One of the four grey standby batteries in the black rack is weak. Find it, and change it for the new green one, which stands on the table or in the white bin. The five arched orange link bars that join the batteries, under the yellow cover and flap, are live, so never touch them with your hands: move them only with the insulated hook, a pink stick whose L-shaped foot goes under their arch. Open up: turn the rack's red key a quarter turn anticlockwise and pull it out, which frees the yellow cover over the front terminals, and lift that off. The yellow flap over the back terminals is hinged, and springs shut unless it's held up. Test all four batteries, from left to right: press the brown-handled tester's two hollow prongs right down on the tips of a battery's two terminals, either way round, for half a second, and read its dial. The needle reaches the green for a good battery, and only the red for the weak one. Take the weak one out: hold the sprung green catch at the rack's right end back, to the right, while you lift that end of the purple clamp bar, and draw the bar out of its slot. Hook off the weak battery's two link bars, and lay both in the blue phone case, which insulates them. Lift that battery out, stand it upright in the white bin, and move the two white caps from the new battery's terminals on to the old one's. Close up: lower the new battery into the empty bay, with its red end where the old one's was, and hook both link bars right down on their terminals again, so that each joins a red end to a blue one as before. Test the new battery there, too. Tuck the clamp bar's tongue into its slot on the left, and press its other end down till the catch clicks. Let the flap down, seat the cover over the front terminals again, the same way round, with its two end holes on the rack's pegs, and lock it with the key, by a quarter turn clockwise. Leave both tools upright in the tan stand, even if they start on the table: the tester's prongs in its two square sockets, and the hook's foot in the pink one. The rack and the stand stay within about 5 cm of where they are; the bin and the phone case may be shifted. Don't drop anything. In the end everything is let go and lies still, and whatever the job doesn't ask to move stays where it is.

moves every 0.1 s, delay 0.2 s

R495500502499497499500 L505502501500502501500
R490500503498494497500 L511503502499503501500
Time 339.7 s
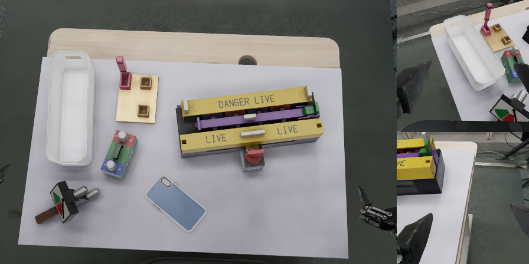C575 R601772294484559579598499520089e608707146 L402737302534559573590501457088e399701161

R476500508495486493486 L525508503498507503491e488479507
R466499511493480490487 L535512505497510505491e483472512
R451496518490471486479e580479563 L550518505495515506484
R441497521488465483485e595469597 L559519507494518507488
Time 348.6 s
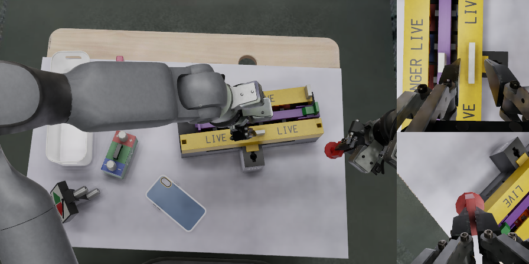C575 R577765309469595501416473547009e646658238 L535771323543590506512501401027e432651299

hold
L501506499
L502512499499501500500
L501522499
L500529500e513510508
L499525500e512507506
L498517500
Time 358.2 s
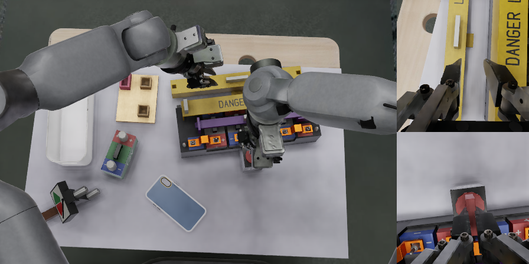C575 R535784311501599486401500488009e598652293 L511775353549587510517502402025e413667295

L450492457501497493500e443499443
L450498457501497493500e448506438
L449503458501497493500
L450505458501496493506
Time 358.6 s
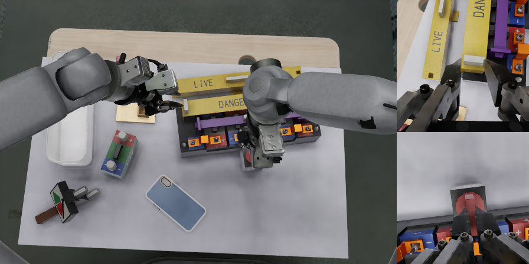C575 R535784311501599486401500488009e598652293 L491770338556581516523504403025e390667272

L450504459501495492506
L451503460501496492507
L450504461501496492500
L450503464502495492505
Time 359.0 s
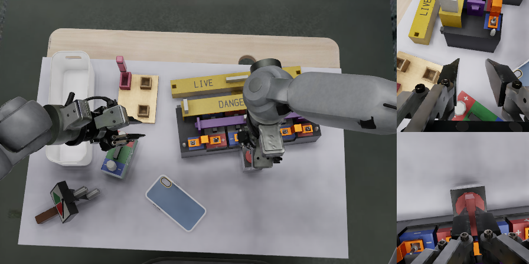C575 R535784311501599486401500488009e598652293 L469772321563575521528504404030e374676240

L449503465502494492500
L448502466502494492505
L446504467502494493500
L445506467502494493505e521513445
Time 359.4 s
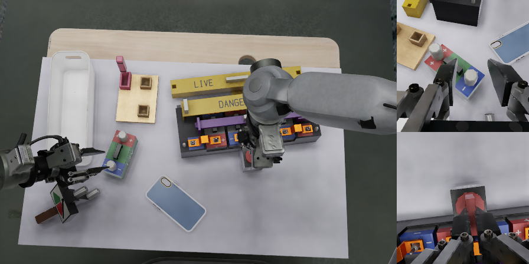C575 R535784311501599486401500488009e598652293 L447773302570566527534502406036e375694200

L444506466502495494500
L448511469501495495500
L454516473501495495500
L466526480500496496500
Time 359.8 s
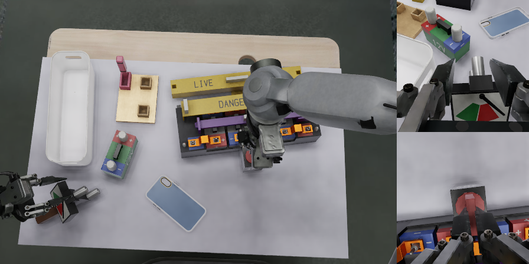C575 R535784311501599486401500488009e598652293 L429775289574559533539502408040e383700182

L474536484499497497500
L484536490500498497500e493499512
L488534494e493500514
L492525495
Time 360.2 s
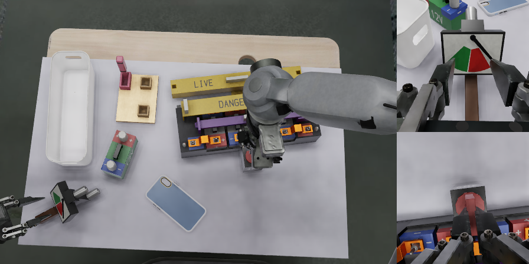C575 R535784311501599486401500488009e598652293 L417786281575554537543502410040e385702179

L495516498
L498506501
L499502502
hold
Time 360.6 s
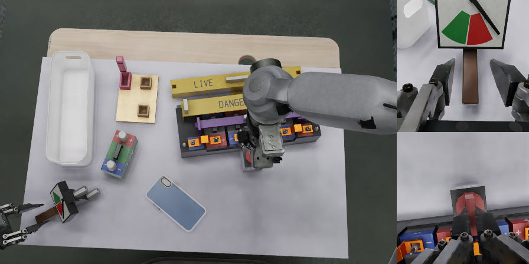C575 R535784311501599486401500488009e598652293 L414795279576554537544501410040e383703182

hold
hold
hold
hold
hold
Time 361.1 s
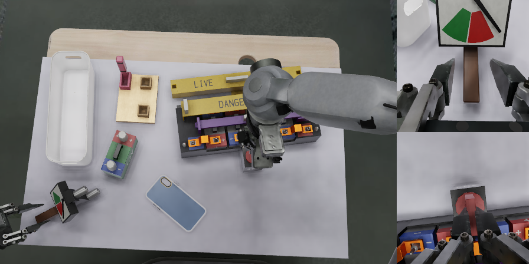C575 R535784311501599486401500488009e598652293 L414795279576554537544501410040e383703183

hold
L501505500
L502510501
L502519500
L501525500
L500521499e504518504
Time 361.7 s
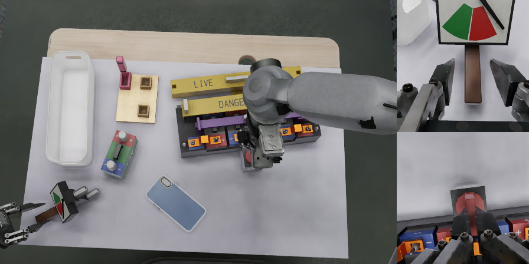C575 R535784311501599486401500488009e598652293 L415798280576554537544501410040e383704184

L499514499e506517500
L500505501500500499460
L500502500500500499460
L500500500500500500470
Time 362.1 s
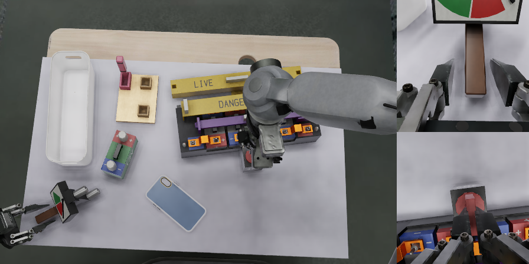C575 R535784311501599486401500488009e598652293 L415805280576554537544501410031e384709185

L500500500500500500481
L500500499500500500481
L500500499500500500481
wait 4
L500494500
L500488500
L503477503502501501490
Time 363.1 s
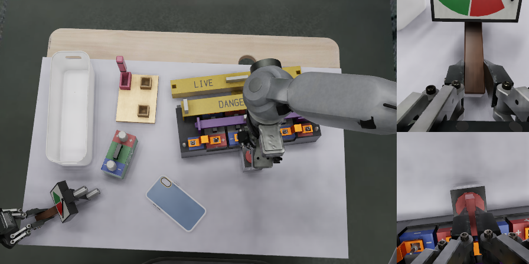C575 R535784311501599486401500488009e598652293 L414805280576554537543501410020e384709185

L505470506503501502490
L510458512508504506490
L515450517512506509490
L522445526516509513490
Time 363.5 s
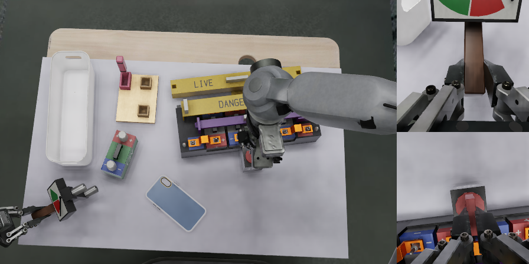C575 R535784311501599486401500488009e598652293 L415794281574556538542506409020e385705181

L525446531518511516490
L533452540522516521490
L538461545525520526490
L545465549527523529490
